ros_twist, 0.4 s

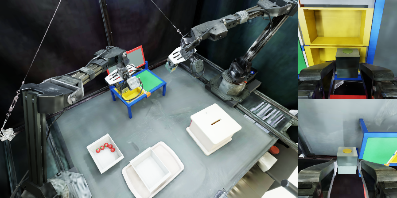R 210 -213 184, 41 4 -91, -8 100 0, 37. L 294 41 120, 15 0 -99, -9 100 -2, 37. Camera -246 265 681, 53 -38 -76, -59 -81 0

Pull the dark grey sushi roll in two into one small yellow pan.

right_twist: {linear: {x: 0.000, y: 0.000, z: 0.000}, angular: {x: 0.00, y: 0.00, z: 0.00}}
right_gripper: {position: 0.000}
left_twist: {linear: {x: 0.000, y: 0.000, z: 0.000}, angular: {x: 0.00, y: 0.00, z: 0.00}}
left_gripper: {position: 0.000}
